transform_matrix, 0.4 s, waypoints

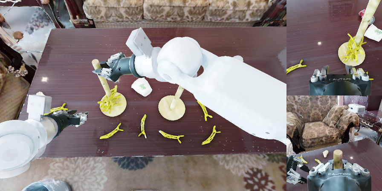R 610 152 297, 31 81 -50, 93 -36 0, 22. L 512 240 146, 54 -8 -84, -15 -99 0, 50. Camera 302 0 707, 45 -1 -89, -1 -100 1
right matrix: 0.177 0.935 0.308 0.610 0.470 -0.355 0.808 0.152 0.865 0.002 -0.502 0.297; gripper: 0.022
left matrix: 0.828 -0.148 0.541 0.512 -0.122 -0.989 -0.084 0.240 0.547 0.004 -0.837 0.146; gripper: 0.050

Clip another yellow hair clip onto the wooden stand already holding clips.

right matrix: 0.180 0.935 0.305 0.609 0.473 -0.354 0.807 0.152 0.862 -0.001 -0.506 0.295; gripper: 0.008
left matrix: 0.714 -0.469 0.520 0.472 -0.381 -0.883 -0.274 0.387 0.588 -0.003 -0.809 0.105
